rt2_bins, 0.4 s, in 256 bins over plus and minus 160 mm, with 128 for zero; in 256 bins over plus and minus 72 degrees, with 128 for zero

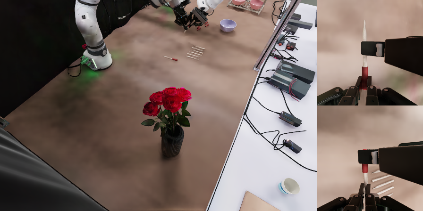R 393 13 120, 54 0 -84, 84 2 54, 5. L 401 73 115, -54 -6 -84, -84 -2 55, 12. Camera 847 -1140 869, -29 48 -83, 86 51 0

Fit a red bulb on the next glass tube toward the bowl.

0 128 128 129 128 128 128 255 129 153 131 129 128 127 151
